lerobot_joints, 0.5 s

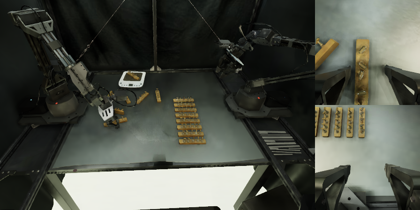R joints -73 -52 60 33 73 -79, 95 -322 161, 1 57 -82, 100 -1 1, 54. L joints -32 -3 57 41 28 -86, -89 202 11, 12 -38 -92, -94 -35 3, 54. Camera -696 24 588, 79 -3 -62, -4 -100 -1
{"right_j1.pos": -72.6, "right_j2.pos": -52.5, "right_j3.pos": 60.3, "right_j4.pos": 33.3, "right_j5.pos": 72.7, "right_j6.pos": -78.8, "right_grip.pos": 100, "left_j1.pos": -32.2, "left_j2.pos": -2.8, "left_j3.pos": 56.6, "left_j4.pos": 41.3, "left_j5.pos": 27.5, "left_j6.pos": -86.0, "left_grip.pos": 100}

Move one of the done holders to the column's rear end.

{"right_j1.pos": -72.6, "right_j2.pos": -52.5, "right_j3.pos": 60.3, "right_j4.pos": 33.3, "right_j5.pos": 72.7, "right_j6.pos": -78.8, "right_grip.pos": 100, "left_j1.pos": -32.2, "left_j2.pos": -2.8, "left_j3.pos": 56.5, "left_j4.pos": 41.1, "left_j5.pos": 27.7, "left_j6.pos": -85.7, "left_grip.pos": 28}
